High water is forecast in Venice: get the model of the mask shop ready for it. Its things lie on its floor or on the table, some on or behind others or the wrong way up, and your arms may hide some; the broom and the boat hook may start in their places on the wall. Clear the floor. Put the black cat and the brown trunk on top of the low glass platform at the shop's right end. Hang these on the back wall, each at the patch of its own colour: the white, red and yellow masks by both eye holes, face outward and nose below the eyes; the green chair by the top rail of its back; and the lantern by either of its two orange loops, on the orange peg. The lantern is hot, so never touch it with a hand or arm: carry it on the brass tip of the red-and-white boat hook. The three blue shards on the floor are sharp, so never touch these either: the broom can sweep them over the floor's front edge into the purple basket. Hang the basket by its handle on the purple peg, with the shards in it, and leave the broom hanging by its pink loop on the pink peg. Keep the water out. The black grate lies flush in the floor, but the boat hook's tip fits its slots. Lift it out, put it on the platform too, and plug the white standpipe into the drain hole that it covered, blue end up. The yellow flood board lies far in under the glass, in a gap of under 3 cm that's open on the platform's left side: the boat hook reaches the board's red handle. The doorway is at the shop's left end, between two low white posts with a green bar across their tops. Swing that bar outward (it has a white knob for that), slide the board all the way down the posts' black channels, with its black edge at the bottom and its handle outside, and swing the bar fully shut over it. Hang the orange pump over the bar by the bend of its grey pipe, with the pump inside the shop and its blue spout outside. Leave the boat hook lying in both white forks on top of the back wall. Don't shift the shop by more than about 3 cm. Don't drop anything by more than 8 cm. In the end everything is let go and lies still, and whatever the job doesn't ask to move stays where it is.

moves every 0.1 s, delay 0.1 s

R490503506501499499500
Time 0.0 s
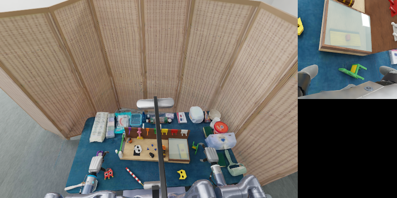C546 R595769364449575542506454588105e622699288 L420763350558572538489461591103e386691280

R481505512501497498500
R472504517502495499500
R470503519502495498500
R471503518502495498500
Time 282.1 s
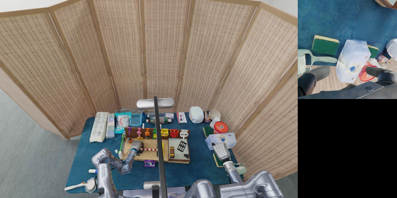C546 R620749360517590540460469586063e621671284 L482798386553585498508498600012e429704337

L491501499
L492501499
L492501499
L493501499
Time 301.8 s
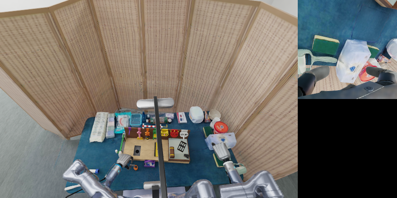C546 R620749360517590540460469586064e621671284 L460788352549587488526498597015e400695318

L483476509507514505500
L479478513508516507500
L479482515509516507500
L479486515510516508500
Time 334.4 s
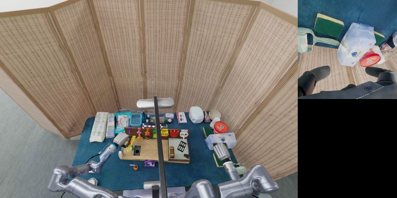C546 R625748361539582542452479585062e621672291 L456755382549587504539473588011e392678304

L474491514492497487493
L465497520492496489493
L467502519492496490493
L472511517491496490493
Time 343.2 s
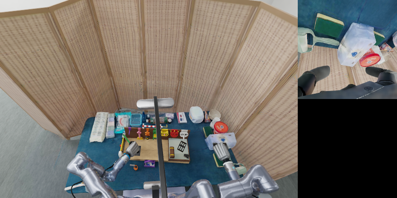C546 R625748361539582542452479585062e621672291 L460772376471588538579500562028e406688325

hold
hold
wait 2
L497508503
L494516507
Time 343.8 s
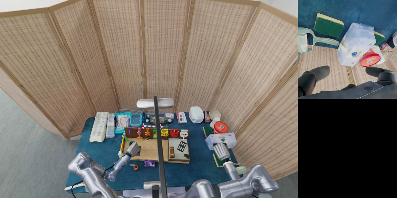C546 R625748361539582542452479585062e621672291 L460773377470587539579500561028e406690325

L493517507
L495514506
L498508503
L499503500
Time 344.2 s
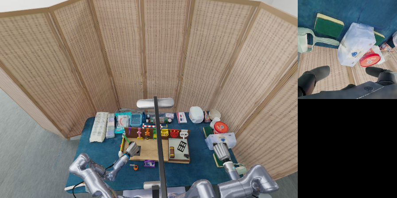C546 R625748361539582542452479585062e621672291 L458778379470587539579500561028e406693325

hold
hold
L501500500500500500487
L501500500500500500487
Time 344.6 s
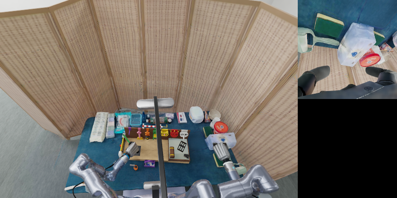C546 R625748361539582542452479585062e621672291 L458779379470587540579500561028e406694325

L501500500500500500495
hold
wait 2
L495500498500504500500
L490500495500508500500
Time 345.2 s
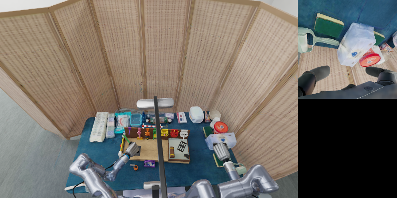C546 R625748361539582542452479585062e621672291 L459779379471587540580499560021e406693324

L479501495500511502500
L476502495500513502500
L473502496501513503500
L472502497501514503500
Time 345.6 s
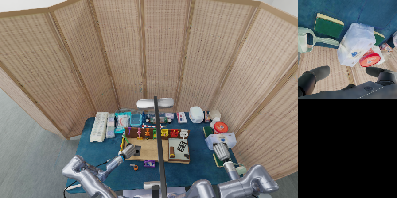C546 R625748361539582542452479585063e621672291 L454779376480588544589498545021e401688320

L472501499501514503500
L472500501502514503500
L474500502502514502500
L474500503502515502500
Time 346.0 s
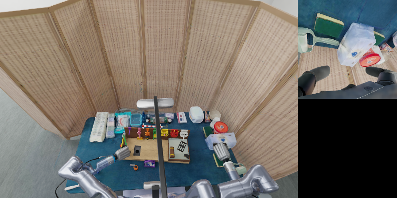C546 R625748361539582542452479585063e621672291 L446779374487588546596499528021e400685318

L476500503501515502500
L477500504502514502500
L481500504502512501500
L483501503501510501500
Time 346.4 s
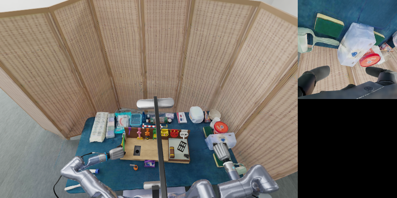C546 R625748361539582542452479585063e621672291 L437779375497587549600500508021e401689320

L486501503501509501500
L488501503501508501500
L489501503501507501500
L489501503501507501500
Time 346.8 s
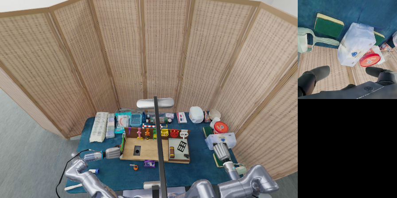C546 R625748361539582542452479585063e621672291 L431779376504587549600499494021e402700320

L493501502501504501500
L497500501
hold
hold
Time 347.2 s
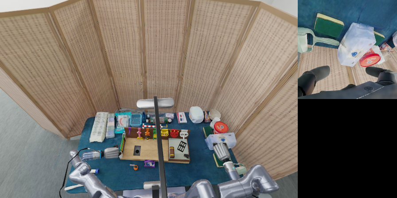C546 R625748361539582542452479585063e621672291 L429779376506587549599500489021e404708318

L498500501500500501514
L498500501500500501514
L499500500500500500506
hold
hold
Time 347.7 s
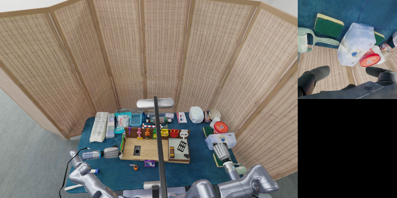C546 R625748361539582542452479585063e621672291 L428779376505587549599501489026e404708318

hold
L500493497
L499487493
L498485491
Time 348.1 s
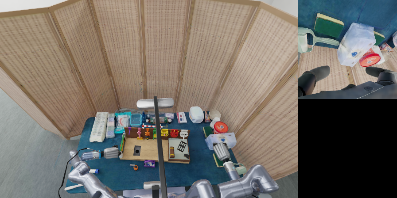C546 R625748361539582542452479585063e621672291 L429777375505586550599500489026e403705319

L499487490
L499493494
L499498497
L500501499
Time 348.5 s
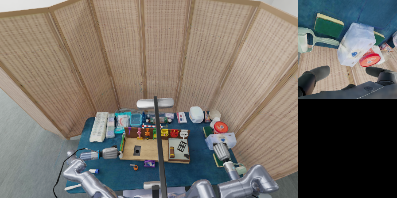C546 R625748361539582542452479585063e621672291 L428773373505587550599500489026e401696319

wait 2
L502501497498497498500
L504501495496493496500
L505500494494489493500
L506500493492487491500
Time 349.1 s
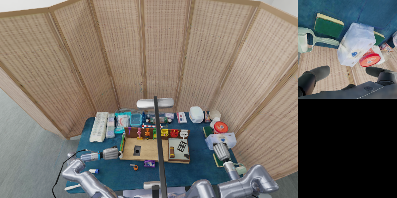C546 R625748361539582542452479585063e621672291 L429773371506588547600496496026e400695318

L506501493491486490500
L506502493491486490500
L506502493490485490500
L506502493489485491500
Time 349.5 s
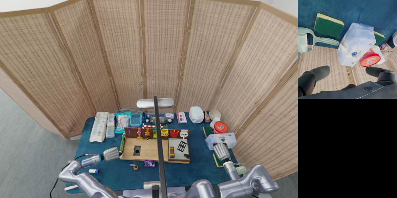C546 R625748361539582542452479585063e621672291 L432774369510592538598484514026e398693316

L505502494489485491500
L505503494490485491500
L506504493490486492500
L506504493489486492500
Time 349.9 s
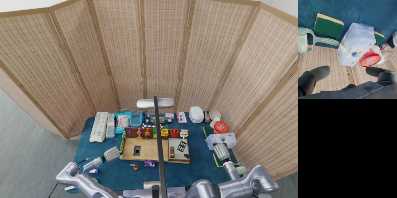C546 R625748361539582542452479585063e621672291 L434775366516595526588474540026e396690313

L506504493489485492500
L506504493489485492500
L507504493488485492500
L507504493488485492500
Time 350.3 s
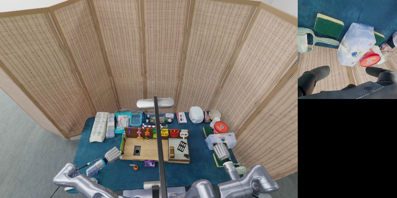C546 R625748361539582542452479585063e621672291 L437777363523596515574473562026e395688311

L508505492489486492500
L508505492489486491500
L509505492489486491496
L509505492489486491500
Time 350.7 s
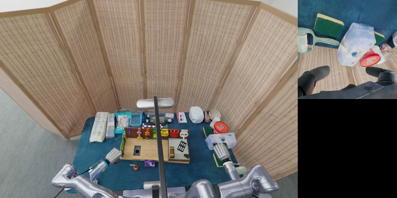C546 R625748361539582542452479585063e621672291 L440780360533594505556476580026e394688310

L511505491488486490500
L512505491488487490500
L513505491489487490500
L513506491489487489500
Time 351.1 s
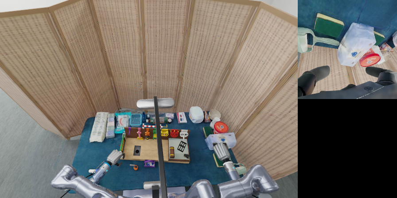C546 R625748361539582542452479585063e621672291 L444782357546589498535484592026e393689309

L516507490489488487500
L515506492490490488500
L510503495494494493500
L508503497496496494500
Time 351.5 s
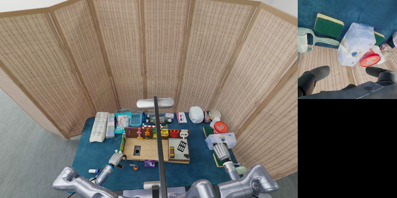C546 R625748361539582542452479585063e621672291 L449784354560580495519492598026e393692308

L508504497495496494500
L507504497495496495500
L506502498497497495500
L506503499497498496500
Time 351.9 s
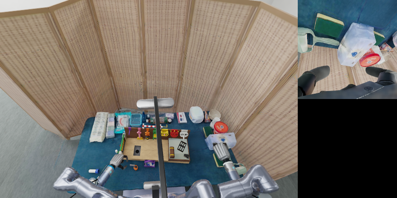C546 R625748361539582542452479585063e621672291 L452786353567574494513497599026e393694308

L505505499498498497500
L505504500498498497500
L504503500498498497500
L501502501
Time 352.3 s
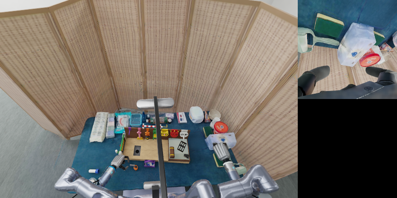C546 R625748361539582542452479585063e621672291 L454787352570571493510500599026e393696308

hold
hold
hold
L504504500
L507507500
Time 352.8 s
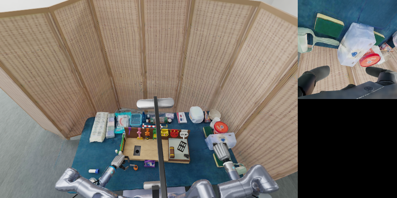C546 R625748361539582542452479585063e621672291 L455788352571570493510500600026e394697308

L508507499500499500500
L506506500
L504503500
L503503500
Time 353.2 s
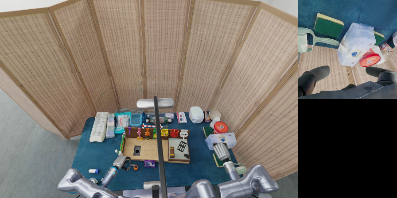C546 R625748361539582542452479585063e621672291 L458790352571570493509500600026e395701308

L503504501
L505505500
L505505500
L503503500
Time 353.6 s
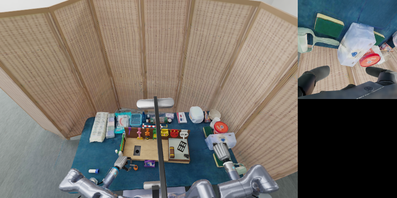C546 R625748361539582542452479585063e621672291 L460792351571570493509500600026e395703309

hold
hold
hold
hold
L500500501501500501474
